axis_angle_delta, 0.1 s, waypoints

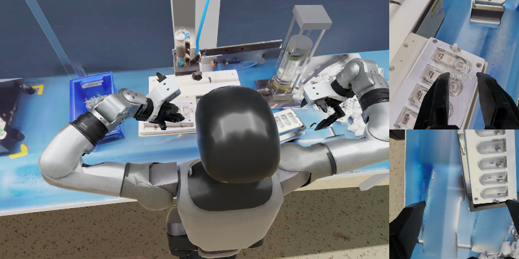R 214 -287 154, -6 30 -95, 99 16 -1, 81. L 218 90 191, 28 -68 -68, -92 -39 1, 25. Camera -185 74 740, 54 -3 -84, -6 -100 0

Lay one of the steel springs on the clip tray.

right position: 0.0 0.0 0.0; rotation: 0.59 -0.72 0.37 0.8; gripper: 8.1
left position: -0.1 -0.4 -0.7; rotation: 0.66 0.06 -0.75 0.6; gripper: 4.0
